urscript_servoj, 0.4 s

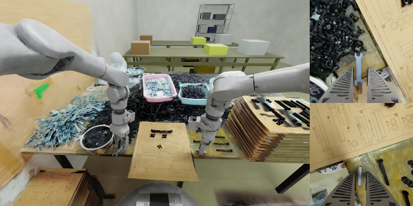R joints 27 -50 -119 -107 61 -64 24, 314 -235 18, 0 0 -100, 92 -38 0, 31. L joints -35 17 143 -71 -129 61 2, 333 207 16, -12 8 -99, -54 -84 0, 39. Base. Camera -116 23 614, 83 -1 -55, -1 -100 0
servoj([0.4644, -0.8694, -2.0708, -1.8590, 1.0563, -1.1138, 0.4224]) # right
rq_move(189) # right
servoj([-0.6118, 0.3027, 2.5002, -1.2369, -2.2487, 1.0681, 0.0343]) # left
rq_move(173) # left
set_base([0.000, 0.000, 0.0000])

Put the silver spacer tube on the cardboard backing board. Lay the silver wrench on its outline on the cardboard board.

rq_move(186) # right
servoj([-0.6035, 0.2972, 2.5054, -1.2291, -2.2446, 1.0630, 0.0306]) # left
rq_move(171) # left
set_base([0.000, 0.000, 0.0147])
